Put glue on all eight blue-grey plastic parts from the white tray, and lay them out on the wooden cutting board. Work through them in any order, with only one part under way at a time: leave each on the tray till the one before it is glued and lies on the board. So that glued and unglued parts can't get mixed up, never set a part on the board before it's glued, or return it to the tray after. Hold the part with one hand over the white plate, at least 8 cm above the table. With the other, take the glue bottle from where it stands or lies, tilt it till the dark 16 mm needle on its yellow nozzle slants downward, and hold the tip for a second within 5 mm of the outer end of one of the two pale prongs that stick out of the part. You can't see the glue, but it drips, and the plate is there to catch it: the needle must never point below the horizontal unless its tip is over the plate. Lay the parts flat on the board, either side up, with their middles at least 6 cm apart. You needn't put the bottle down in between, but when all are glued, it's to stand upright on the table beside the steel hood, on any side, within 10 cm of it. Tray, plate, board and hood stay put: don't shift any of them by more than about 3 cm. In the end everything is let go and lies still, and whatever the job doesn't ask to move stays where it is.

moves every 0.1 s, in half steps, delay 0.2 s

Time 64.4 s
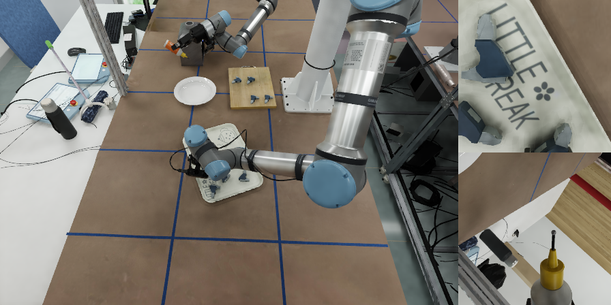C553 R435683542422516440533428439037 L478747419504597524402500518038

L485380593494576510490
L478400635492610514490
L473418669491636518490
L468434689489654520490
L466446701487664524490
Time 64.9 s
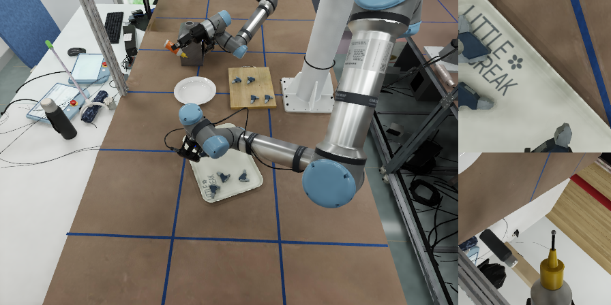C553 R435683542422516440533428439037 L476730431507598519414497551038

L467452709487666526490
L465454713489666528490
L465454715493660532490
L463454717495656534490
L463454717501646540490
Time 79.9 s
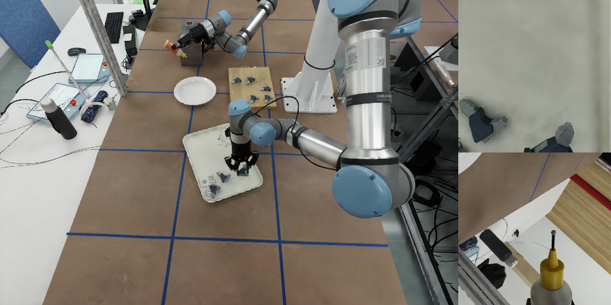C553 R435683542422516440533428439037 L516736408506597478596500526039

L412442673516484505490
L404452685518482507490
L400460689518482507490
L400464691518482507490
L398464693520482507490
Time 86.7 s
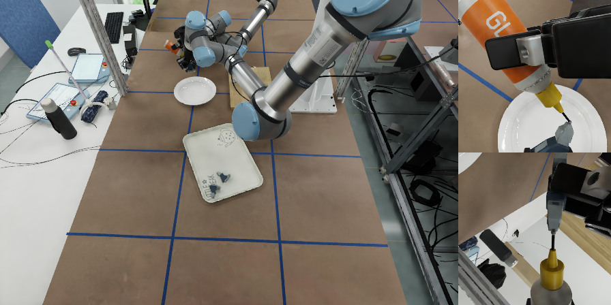C553 R435683542422516440533428439037 L455702531479592533584500554039

L504510488
L507518476
L533540455498486494490
L556558436498472488490
L602566441493438476490
L643570451489408464490
L675568466485382454490
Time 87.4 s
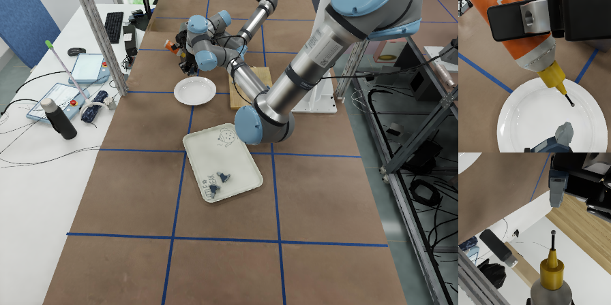C553 R435683542422516440533428439037 L459707525480593530580498560039

L697566478482364447490
L710562487482356445490
L716560495482352443490
L718560511484354444490
L719558527486358444490
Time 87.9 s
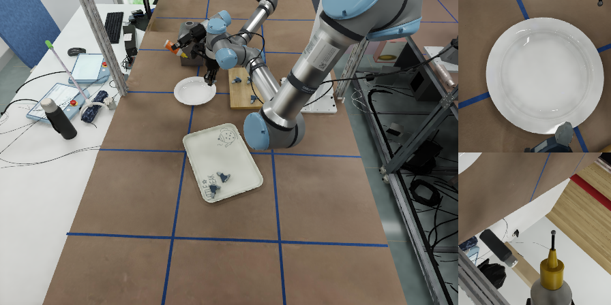C553 R435683542422516440533428439037 L487717522491599513525490596039

L714556553492372448490
L705554575497384454490
L687556598501402462490
L672558615505418468490
L637572606507436476490
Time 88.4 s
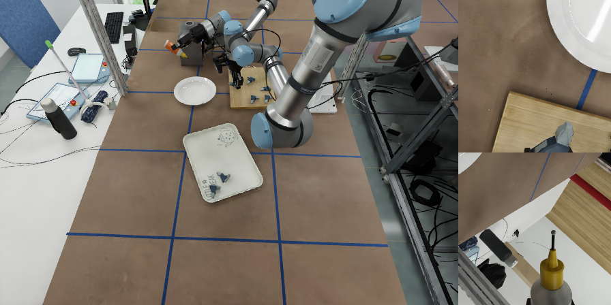C553 R435683542422516440533428439037 L518725529511599509457497590039

L607584591507452482490
L570586562506468488490
L539584539504482494490
L519572519502490496490
L506560510
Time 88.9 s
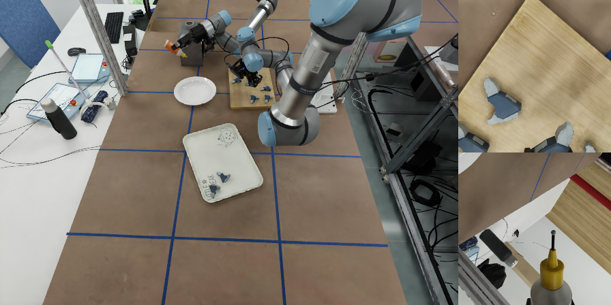C553 R435683542422516440533428439037 L536737542518597516433500574039

L502542504
L500528502
L500514500500500500515
L500504500500500500515
L500500500500500500515
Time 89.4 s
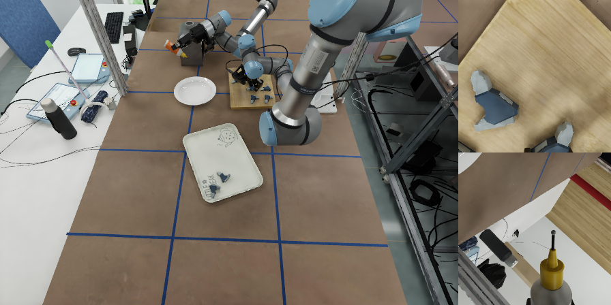C553 R435683542422516440533428439037 L536744544518597517432500573039

L498498500500500500515
L498498500500500500515
hold
hold
hold
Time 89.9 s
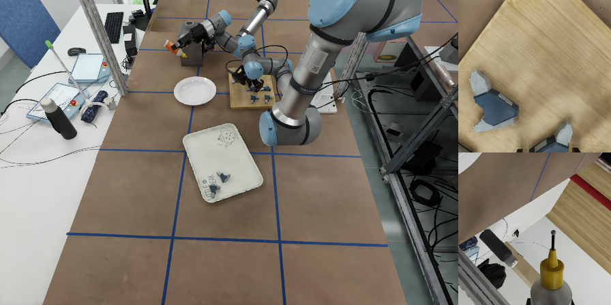C553 R435683542422516440533428439037 L536744544518597517432500573054

L498484500
L498470500
L496440488500502500500
L493418474500504500500
L484422434500514500500
L475436395500522500500
L465458353500530500500
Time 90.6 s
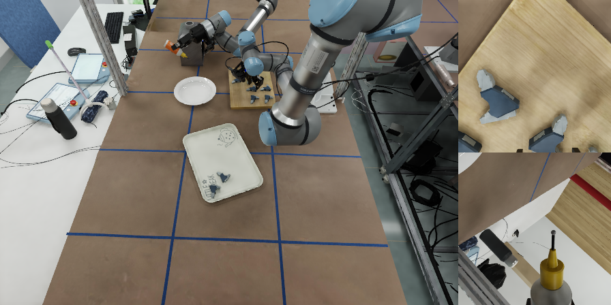C553 R435683542422516440533428439037 L536736542518597517433500574054

L456474323500536500500
L452486303500540500500
L449492292500542500500
L447494288500544500500
L447496284500544498500
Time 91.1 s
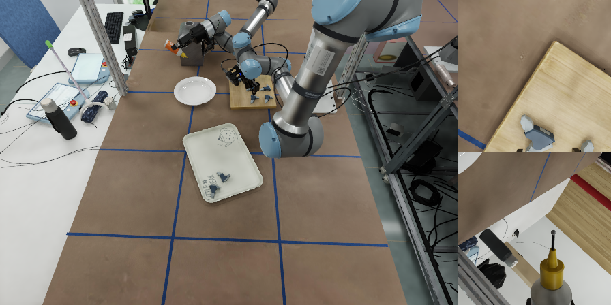C553 R435683542422516440533428439037 L529731518520597513447500585054

L447498284500546498500
L447500282500546498500
L447502282500546500500
L447502282500546500500
L445504284500544500500
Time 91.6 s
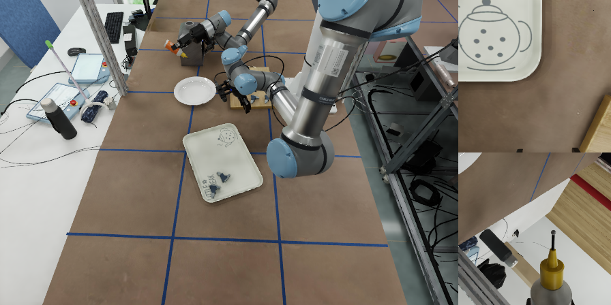C553 R435683542422516440533428439037 L521731486523597508468500595054

L447506284500544500500
L447506284500544498500
L447508284500544498500
L447510282500544498500
L445512280500544498500
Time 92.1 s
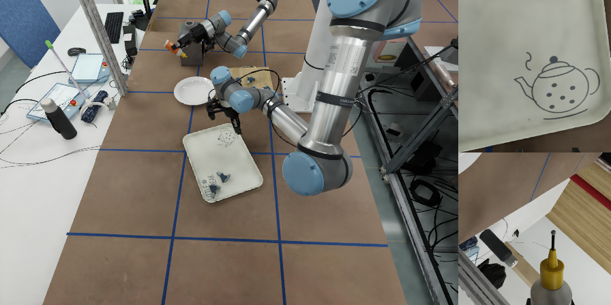C553 R435683542422516440533428439037 L513732457524597503489500599054

L447512284500544500500
L447512288500544500500
L454512311500540500500
L461510331500534498500
L470508371500526498500
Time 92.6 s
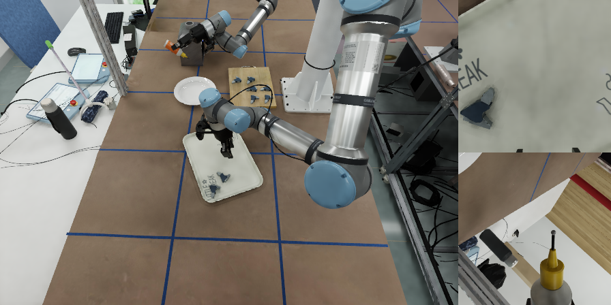C553 R435683542422516440533428439037 L504733425524597497512500599054

L479506401500520498500
L488504436500512498500
L495504460500506500500
L497504478
L500502488
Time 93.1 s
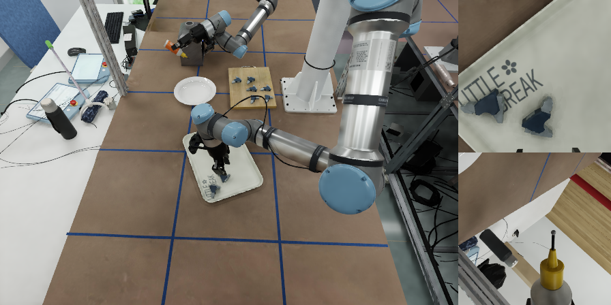C553 R435683542422516440533428439037 L500734406523597494526500597054

L500502494
L502502494
L502502496
L502502496
L502502496
L500502496
hold
L498512498
L494522498
L490544500
L488564502
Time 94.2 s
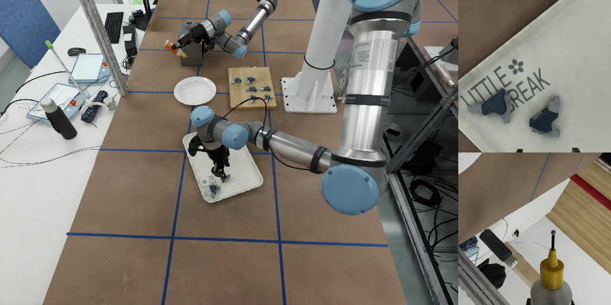C553 R435683542422516440533428439037 L499735404523597494526500596054

L490572502
L494572500
L496564500
L498554500
L500538500
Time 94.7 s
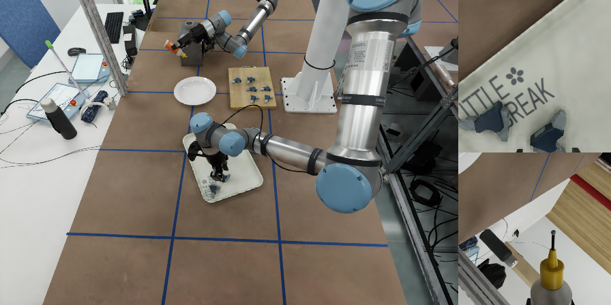C553 R435683542422516440533428439037 L498744404523597494526500596054

L500526500
L500514500500498500460
L500504502500498500460
L500500502500500500460
hold
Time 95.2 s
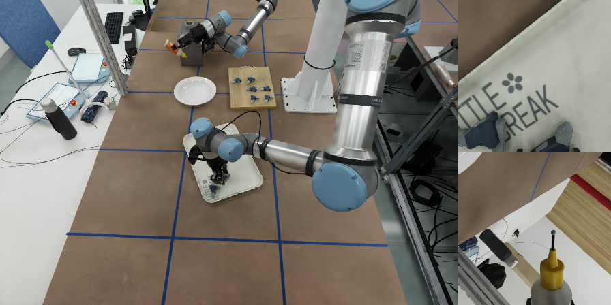C553 R435683542422516440533428439037 L498748404523597494526500597054

L500498502500500500460
L500498502500500500462
L500498502500500500462
L500484502500500500462
L500468502
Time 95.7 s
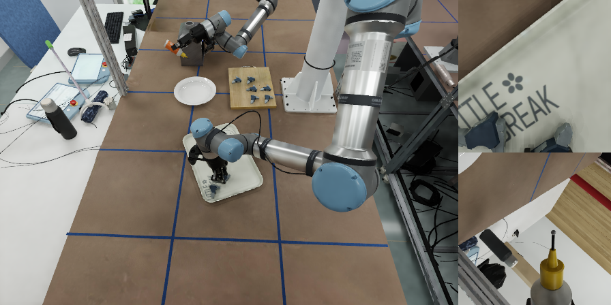C553 R435683542422516440533428439037 L498748404523597494526500597038

L496430510500502500490
L493396520500504502490
L482384561502514504490
L471382597504522508490
L456404639508532512490
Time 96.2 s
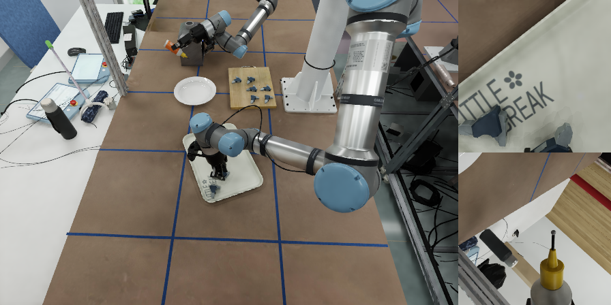C553 R435683542422516440533428439037 L497739406523597494527500596038

L443424670509538516490
L438440690511542518490
L435452704511546518490
L433458712511546520490
L433460716513546520490
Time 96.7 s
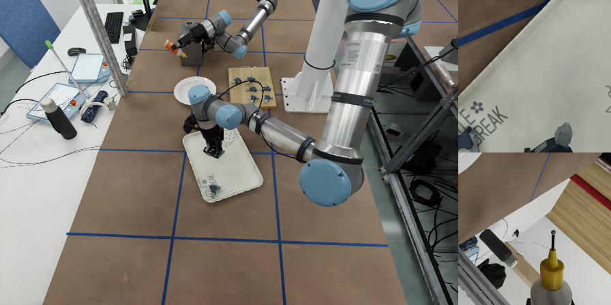C553 R435683542422516440533428439037 L490727429515599495544498590038

L433462716515544522490
L433464716515544522490
L431462716519542523490
L431462718521540525490
L431462718525538527490
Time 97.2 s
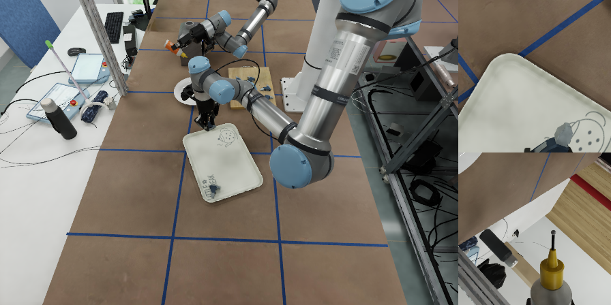C553 R435683542422516440533428439037 L479721461503600500564498577038

L431462718529536529490
L431462720533534531490
L431462720537530533490
L433456714535528531490
L433450708535524529490
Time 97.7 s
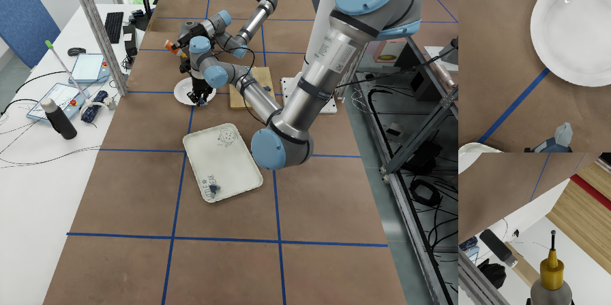C553 R435683542422516440533428439037 L468715494490598515577498563038

L440444684527518523490
L445438664521514517490
L456444627514508512490
L465450599508506506490
L474460571504502504490
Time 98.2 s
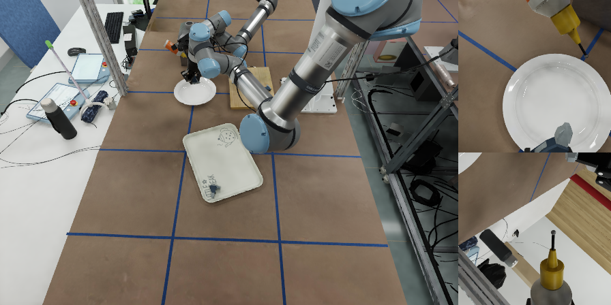C553 R435683542422516440533428439037 L459707521480593531584500555038

L480468549
L487478530
L491486516
L494492508
L496496504
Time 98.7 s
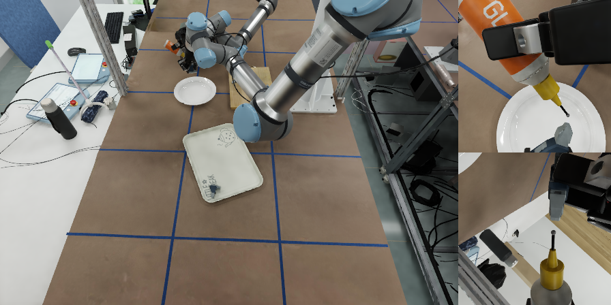C553 R435683542422516440533428439037 L456702530479592533584500554038

L496498502
hold
hold
hold
hold
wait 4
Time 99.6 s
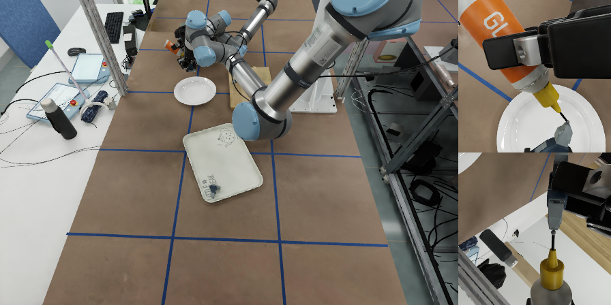C553 R435683542422516440533428439037 L456702531479592532584500554038

hold
hold
hold
hold
hold
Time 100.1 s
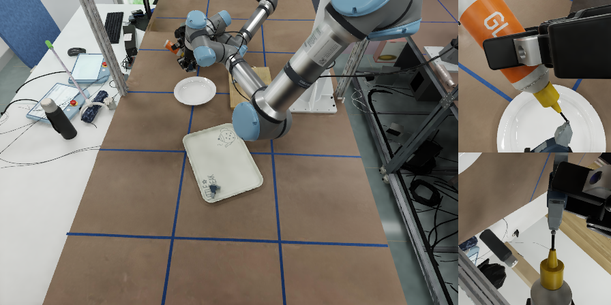C553 R435683542422516440533428439037 L455702531479592532584500554038

hold
hold
L504510486500496498490
L509518474498490496490
L524540441494474492490
L537558415490460488490
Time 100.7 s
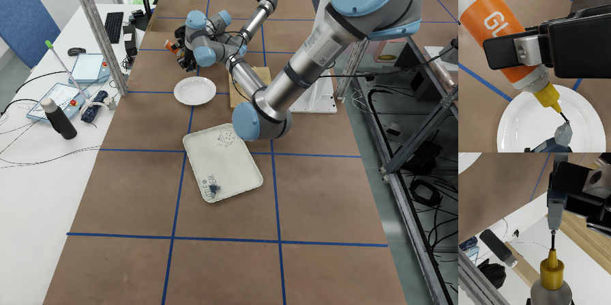C553 R435683542422516440533428439037 L456702531479592532584500555038

L565578404487440480490
L587592401487422474490
L622596434487398462490
L651596465489378454490
L673584516492366448490
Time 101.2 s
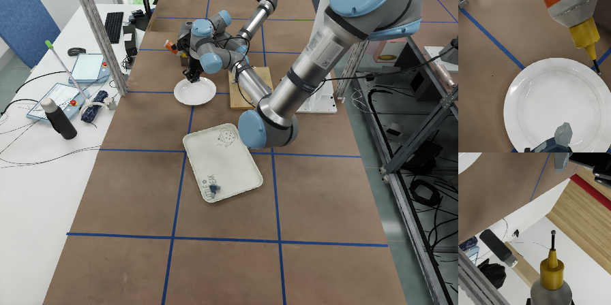C553 R435683542422516440533428439037 L462711519479595523568497573038

L688572558494360444490
L693562592498360442490
L698550616500360442490
L696552624502364442490
L690556626502366444490
